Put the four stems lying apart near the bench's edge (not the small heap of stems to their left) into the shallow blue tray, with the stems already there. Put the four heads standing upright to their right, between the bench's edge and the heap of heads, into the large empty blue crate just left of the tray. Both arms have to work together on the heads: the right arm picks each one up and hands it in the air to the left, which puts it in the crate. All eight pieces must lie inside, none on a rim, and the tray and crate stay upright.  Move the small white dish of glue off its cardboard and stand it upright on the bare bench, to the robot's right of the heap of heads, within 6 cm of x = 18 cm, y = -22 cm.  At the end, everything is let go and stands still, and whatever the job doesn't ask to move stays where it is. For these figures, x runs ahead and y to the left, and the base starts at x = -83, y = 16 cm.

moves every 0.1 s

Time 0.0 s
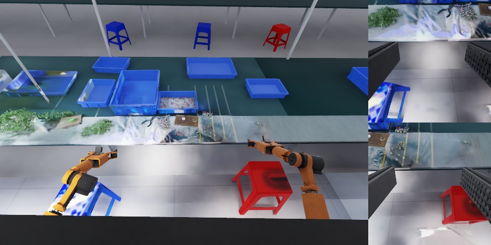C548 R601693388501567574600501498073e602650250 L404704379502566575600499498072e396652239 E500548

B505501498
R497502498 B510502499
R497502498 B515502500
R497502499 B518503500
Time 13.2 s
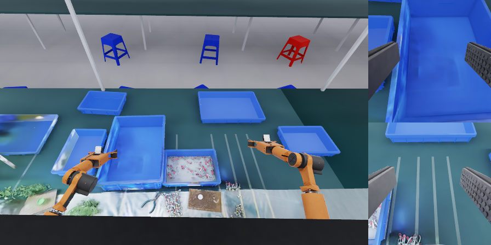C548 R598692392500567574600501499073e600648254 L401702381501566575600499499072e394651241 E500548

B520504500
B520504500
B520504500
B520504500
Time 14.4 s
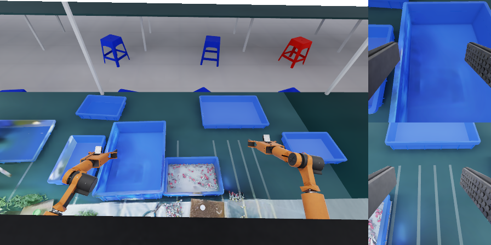C548 R600690395499567574600501500073e603647256 L404701382501566575600499500072e397649242 E500548

B515504500
B510503500
B505502500
hold
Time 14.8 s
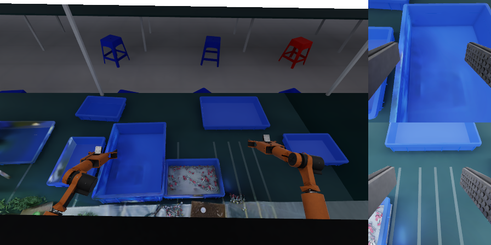C548 R602693392500567574600501499073e605650254 L406704381501566575600499499072e398653242 E500548

hold
R500506500e500507500 L500507500e500507500
R500513500e500514500 L500514500e500514500
R500518500e500518500 L500517500e500517500
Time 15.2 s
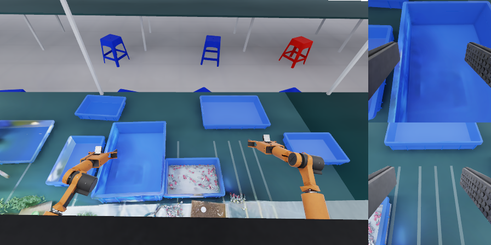C548 R601690386500567574600501500073e604646248 L404700375501566575600499500072e397649235 E500548

R501518500e500517500 L501517500e500517500
R500518499e500518499 L500518500e500518500
R500517500e500518500 L500518501e500518500
R501517500e500518500 L500517501e500518501
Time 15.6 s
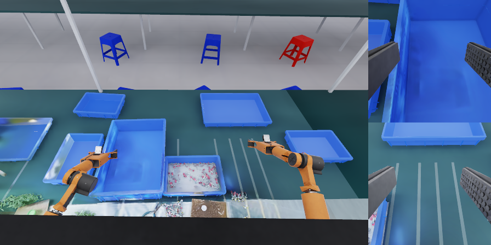C548 R600689387500568574600501500073e603645249 L404699376501566575600499500072e397647236 E500548

R500518500e500517500 L500517500e500517500
R500518500e500517500 L500518500e500517500
R500517500e500518500 L500518500e500518500
R500518500e500518500 L501518500e500518500
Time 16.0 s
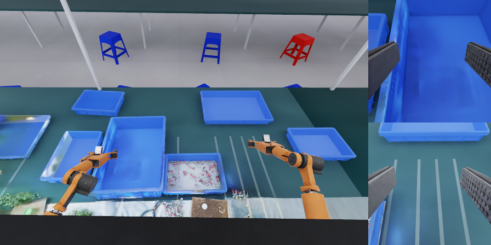C548 R601695394500568574600501499073e603651255 L405705384502566575600499499072e396654244 E500548

R500518500e500518500 L501517500e500518500
R500517500e500517500 L500517500e500517500
R500517500e500517500 L500518500e500517500
R500512500e500512500 L500512500e500512500
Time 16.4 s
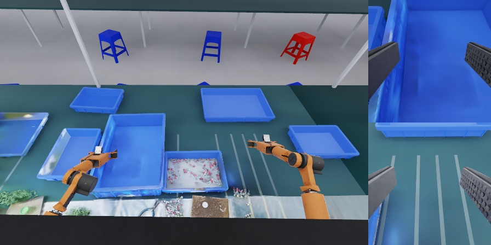C548 R599694395501568574600501499073e601650256 L403704385502566575600499498072e395653245 E500548

R501506500e500506500 L500506500e500506500
R501502500e500504500 L500503500e500504500
R500503500e500505500 L500503500e500505500
R500503500e500506500 L500502500e500506501
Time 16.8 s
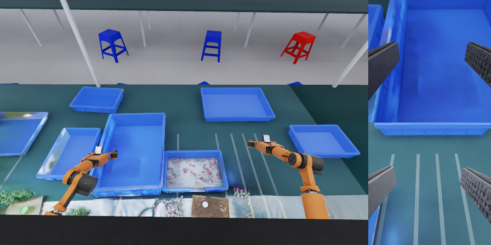C548 R603696393499568574600501500073e606652254 L407706381501566575600499500072e400654241 E500548

R500503500e500504500 L500503500e500504500
R500503500e501503500 L500503500e500503501
R500503500e501504500 L500503500e499504501
R500503500e500505500 L501503500e500505501
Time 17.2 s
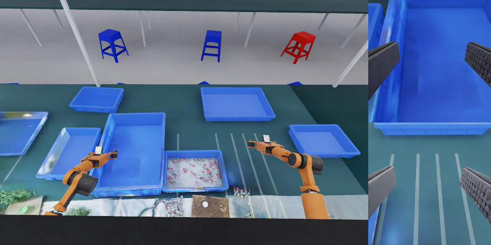C548 R602696393499568574600501500073e606652254 L406707381501566575600499500072e400654241 E500548

R500503500e500506500 L501503501e500506501
R500503500e500505500 L500504500e500505500
R500502500e500504500 L500503500e500504500
R500503500e500505500 L500503500e500505500
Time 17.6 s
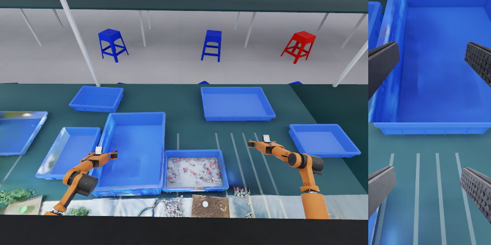C548 R602696393499568574600501500073e606652254 L407707381501566575600499500072e400654241 E500548

R500503500e500506500 L500502500e499506500
R500504500e500504500 L500504500e500504500
R500503500e500504500 L500503500e500504500
R500502500e500504500 L500503500e500504501
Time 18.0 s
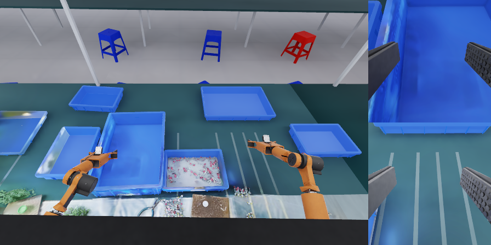C548 R600692389500567574600501499073e602648250 L404702379502566575600499498072e396650239 E500548

Re501504500 L500502500e500504501
Re501504500 Le500504501
Re500504500 Le500504501
Re500504500 Le499504501
Re501504500 Le499504501
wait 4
R498501493
R495501487
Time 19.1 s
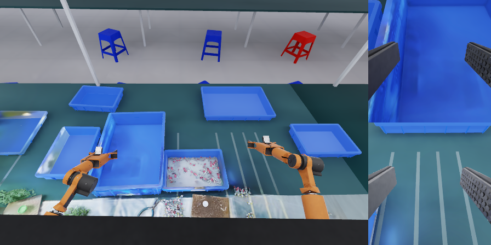C548 R599692387500567574600501499073e602648248 L404703379502566575600499499072e396650239 E500548

R490502474498497499500
R485502463497495498500
R480504452494490495500
R477505444491484493500
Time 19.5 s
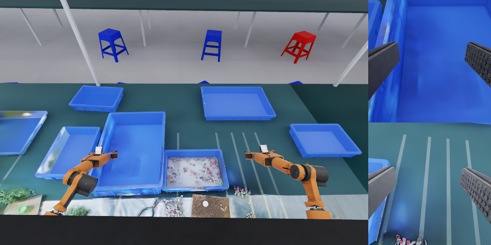C548 R591693370495573569599496511073e604649238 L404703379502566575600499499072e396650239 E500548

R477505443489481491500
R477507443488479490500
R477507443488479491500
R478507443487479491500
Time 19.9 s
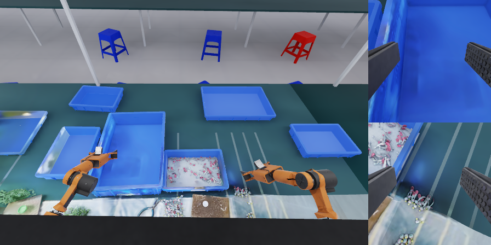C548 R580696345487585551589488544073e612648232 L404703379502566575600499499072e396650239 E500548

R478508443487478490500
R478508443488479490500
R477508443488479490500
R477509444488478491500
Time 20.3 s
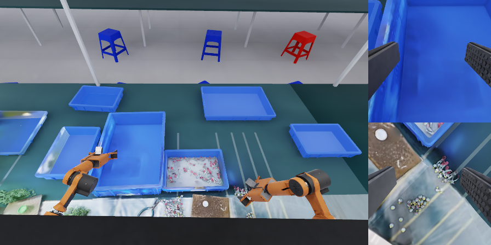C548 R569699319487595528567487573073e615648233 L404703379502566575600499499072e396650239 E500548

R478509444488479491500
R477509444488479490500
R477510445489479491500
R477511445489481492500
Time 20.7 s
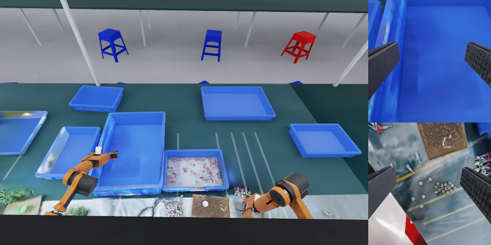C548 R559704295495600507539495592073e611649235 L404703379502566575600499499072e396650239 E500548

R480512453492487494500
R483512461495492496500
R490514476498496498500
R494517487
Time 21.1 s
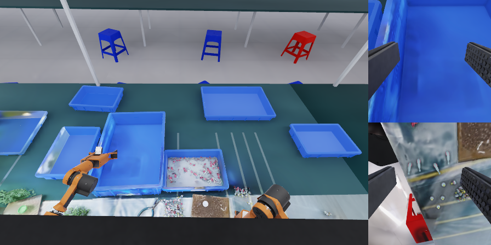C548 R552709281499600501528499596073e607650232 L404703379502566575600499499072e396650239 E500548

R498520494499499500500
R500522498
R501516500
R500510500
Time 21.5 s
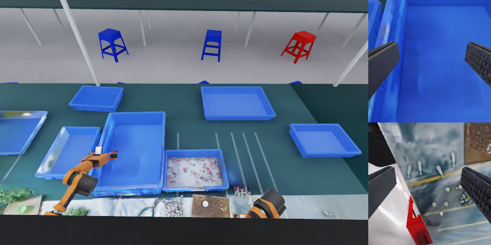C548 R552716281499600500528500596073e608650229 L404703379502566575600499499072e396650239 E500548

R500506500
hold
hold
hold
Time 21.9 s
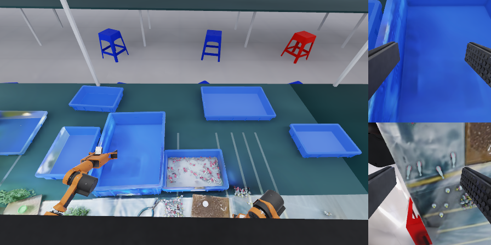C548 R551717281499600500528500596073e608650228 L404703379502566575600499499072e396650239 E500548

R502502495500500500460
R505504490500500500460
R509508479500504500464
R512512470500508499483
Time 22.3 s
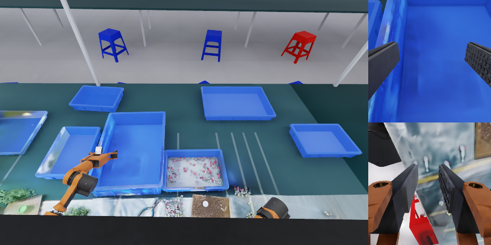C548 R554720274499600500532500595024e611648222 L404703379502566575600499499072e396650239 E500548

R512517469500511499500
R511521472500513500500
R505524485500510500500
R500526497500507500500
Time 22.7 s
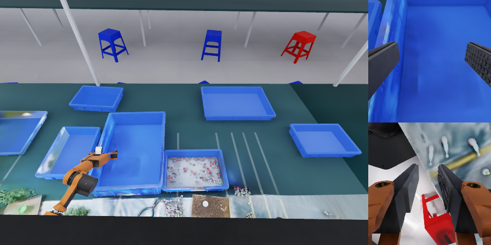C548 R558729265500600501547499588024e613646211 L404703379502566575600499499072e396650239 E500548

R498523502500504500500
R497519502
R498514503
R499510502
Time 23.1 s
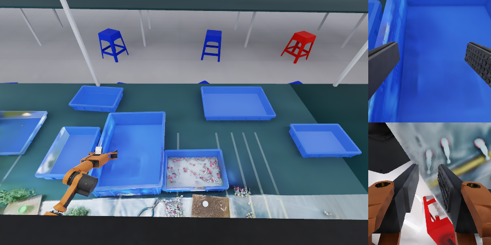C548 R557736266500600500549500587024e611647211 L404703379502566575600499499072e396650239 E500548

R499505501
hold
hold
hold
R500504500
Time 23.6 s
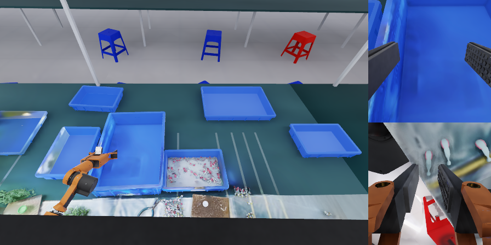C548 R557737267500600500549500587024e611647211 L404703379502566575600499499072e396650239 E500548

R500508500
R500508500
R500507500
R500506500
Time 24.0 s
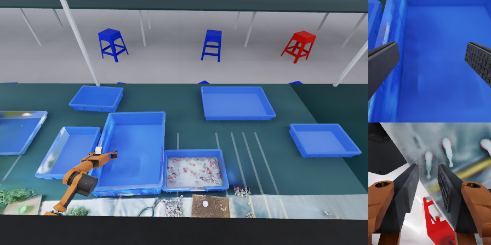C548 R557740267500600500549500587024e611647211 L404703379502566575600499499072e396650239 E500548

R500504500
R500502501500500500476
R500501500500500500476
R500501500500500500487
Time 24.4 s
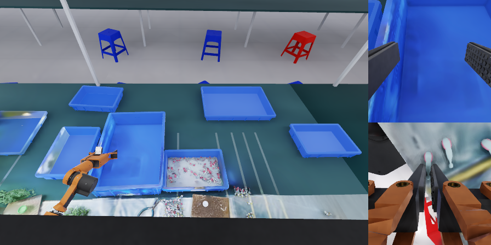C548 R557741267500600500549500587005e610647211 L404703379502566575600499499072e396650239 E500548

R500501500500500500495
R500500500500500500495
R500500500500500500495
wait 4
R499495501
R499488503
R494481514
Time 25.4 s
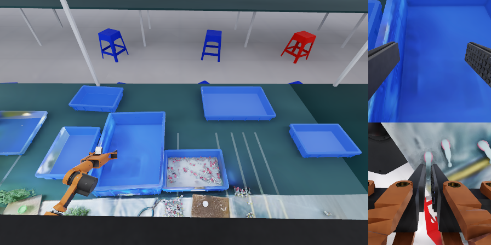C548 R556737268501600500549500587006e610647213 L404703379502566575600499499072e396650239 E500548

R488475524
R481475538502501503495
R477477547503502505495
R475480552504503506495
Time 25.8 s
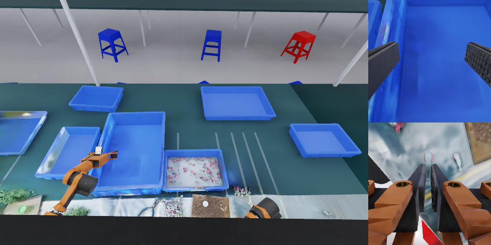C548 R548727285496600503551499586006e603650224 L404703379502566575600499499072e396650239 E500548

R473484553505503507495
R473486553505503508495
R474487553505503508495
R474489554505503507495
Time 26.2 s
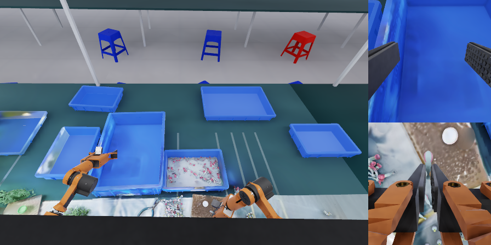C548 R537721308485598511555499584006e597651238 L404703379502566575600499499072e396650239 E500548

R473490554505503507495
R473490554505503507495
R473491554505503508495
R472492554505503508495
